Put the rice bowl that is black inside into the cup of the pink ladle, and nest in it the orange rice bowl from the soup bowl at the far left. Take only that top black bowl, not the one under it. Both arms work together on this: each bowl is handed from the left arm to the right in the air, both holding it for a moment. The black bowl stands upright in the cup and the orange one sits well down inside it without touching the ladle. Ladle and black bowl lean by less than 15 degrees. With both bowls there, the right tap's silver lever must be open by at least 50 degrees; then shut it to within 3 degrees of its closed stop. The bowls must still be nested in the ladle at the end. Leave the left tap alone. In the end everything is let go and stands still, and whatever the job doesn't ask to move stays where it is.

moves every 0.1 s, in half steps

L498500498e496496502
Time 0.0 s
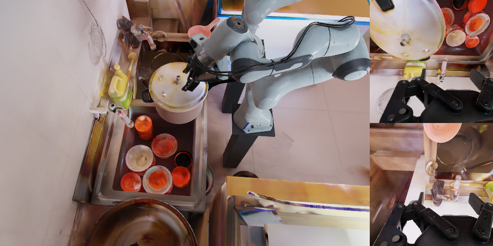C563 R509708561454589505495502400087e657660537 L498704400452588504495501400088e648661403

L493504492496504496500e488486505
L485508483489506493500e473472512
L474514472483512489500e453452520
L461518459477516484500e430434526
L448526448472522478500e404416530
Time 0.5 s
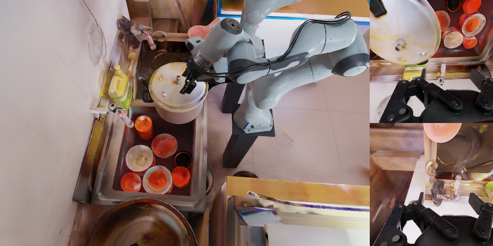C563 R509708561454589505495502400087e657660537 L496707397457590501489495401088e643656405

L435534439468528472500e378406532
L424546430465534469500e352400530
L416560424465538463500e329400526
L409576419467544459500e307408517
L405594417470548456500e288420507
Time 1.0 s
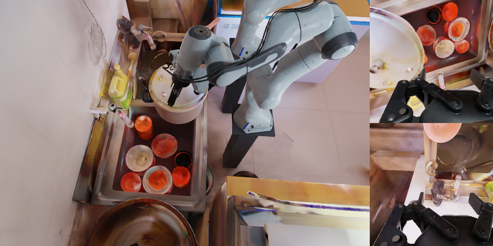C563 R509708561454589505495502400087e657660537 L486718385475596490465482408088e620642410

L403612413476552454500e273436494
L405630413482556451500e264456481
L411648413488560449500e259480467
L417664414494562450500e260502453
L425678420502564452500e266526438
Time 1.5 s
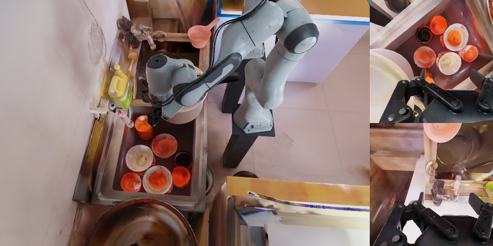C563 R509708561454589505495502400087e657660537 L475744370501599487431491428088e583635406

L438688425508564453500e278550427
L450696432515562457500e295568420
L463698439519558460500e315586414
L474696450523556466500e336596411
L485688459526552470500e359604413
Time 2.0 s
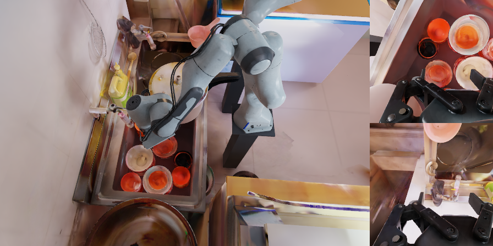C563 R509708561454589505495502400087e657660537 L471777360522597492412517455088e551645394

L493676468528548474500e381606417
L498658476526542480500e402604426
L501638484525536484500e423596434
L501614488523530488500e441582444
L499586492517524493500e458566457
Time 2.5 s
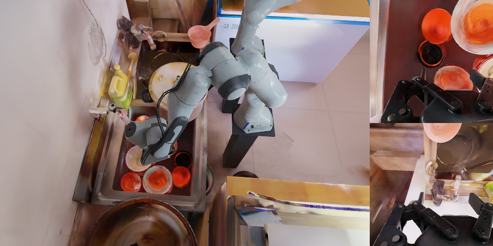C563 R509708561454589505495502400087e657660537 L475809357537593503408537483088e533663381

L495554492512518495500e474546470
L490526495506512498500e487526483
L488506495502508500500
L490494495500506500500
L494492494500506500500
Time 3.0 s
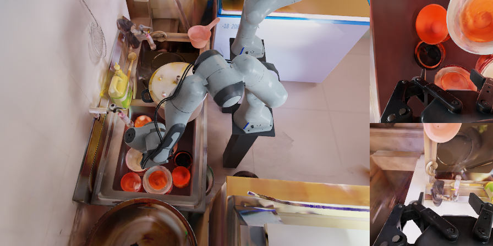C563 R509708561454589505495502400087e657660537 L474815357538592505408538488088e530668378

L496492494
L498492494
L500494496
L502494498
L504496500
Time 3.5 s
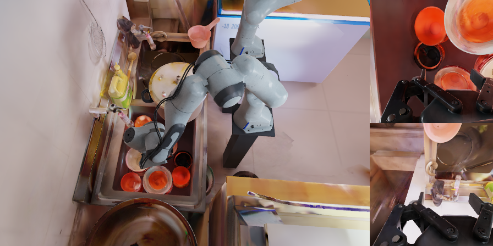C563 R509708561454589505495502400087e657660537 L474814356538592504408538490088e530668377

L502498502
L502498502
hold
hold
hold
L510524505500500500481
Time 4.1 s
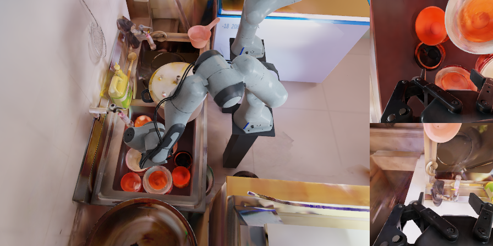C563 R509708561454589505495502400087e657660537 L474814356538592504408539491087e530669377

L521548510500500500481
L531574516500500500463
L536594519498498502474
L537602517498498504462
L537602513496496504472
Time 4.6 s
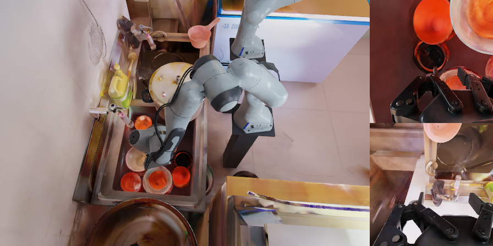C563 R509708561454589505495502400087e657660537 L479824359540592505409540493046e527672376

L525574508496496504483
L520566504494496504492
L516556501494496504500
L518554501494496504500
L514542499494496504500
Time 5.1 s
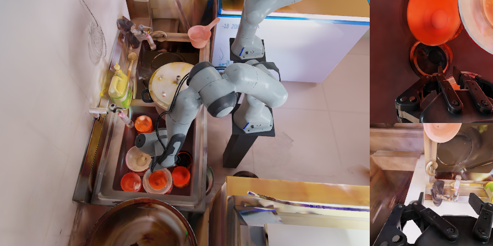C563 R509708561454589505495502400087e657660537 L484837361540592506409540493027e524679373

L512536499494498504500
L510532499494498504500
L508530499494498504500
L508528499494496502500
L508526499494496502500
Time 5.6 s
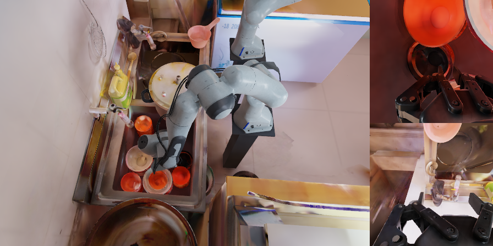C563 R509708561454589505495502400087e657660537 L486841361540592506409540493027e523682373

L506524498494496502500
L504522496492496505500
L502520496492496505500
L500516496492498505500
L500512498494498504500
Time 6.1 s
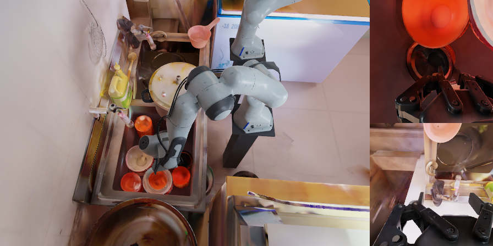C563 R509708561454589505495502400087e657660537 L487843361540592506409540493027e523683372

L500510498494498502500
L500510498494496502500
L500510498494496502479
L500508498494498502479
L502506500496498502482
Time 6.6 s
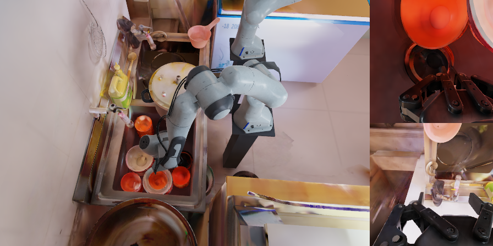C563 R509708561454589505495502400087e657660537 L486844361538592504408539491010e522683373

L504502502498500502493
L506500502
L506500500
L506500500
L506500500
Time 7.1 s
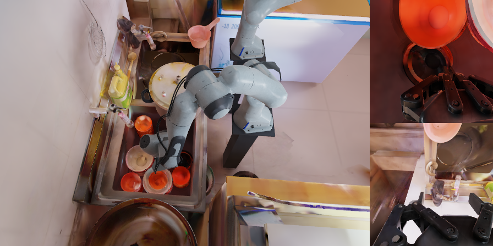C563 R509708561454589505495502400087e657660537 L486845361538593504408538491007e522683374

L508498499
L508498499
L508498501
L510504501
L512510501
L514512501
L514512501
L514510501
